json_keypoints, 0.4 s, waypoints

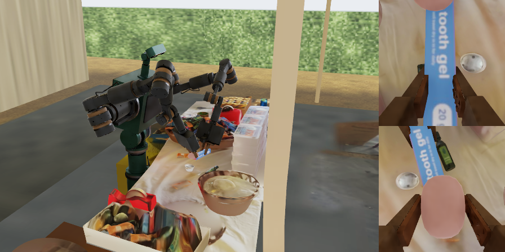R 310 -80 138, 24 35 -91, 81 -59 -1, 37. L 338 2 120, -17 -47 -87, -94 35 0, 18. Camera 865 -1682 906, -32 88 -34, 94 34 0
{"right": {"points": [281.2, -121.5, 247.1, 287.0, -62.9, 138.7, 333.4, -96.4, 138.1]}, "left": {"points": [358.6, 57.8, 224.4, 320.1, 8.5, 120.3, 355.3, -4.7, 120.3]}}

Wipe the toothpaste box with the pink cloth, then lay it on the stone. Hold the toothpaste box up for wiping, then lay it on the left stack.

{"right": {"points": [285.4, -114.2, 245.7, 299.3, -58.6, 138.6, 329.7, -80.6, 137.8]}, "left": {"points": [362.8, 61.6, 225.1, 332.2, 8.8, 121.1, 353.4, 1.0, 121.3]}}
